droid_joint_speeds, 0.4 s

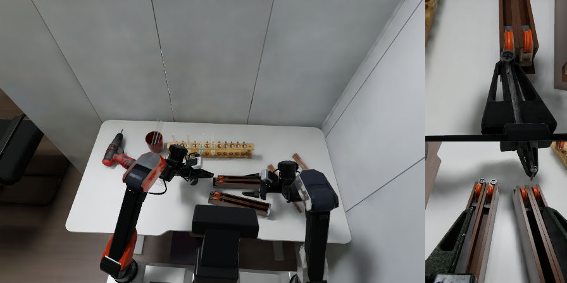R joints 6 122 -41 -39 74 -46, 329 -109 113, 4 97 -24, 100 -4 1, 64. L joints -20 135 -63 -29 -58 43, 387 39 59, 6 -93 -37, -100 -7 -1, 4. Camera -92 4 1042, 56 3 -83, 8 -100 1

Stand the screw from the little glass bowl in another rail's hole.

[0.00, 0.00, 0.00, 0.00, 0.00, 0.00, 0.31, -0.01, 0.00, 0.01, -0.02, 0.01, -0.01, 1.00]
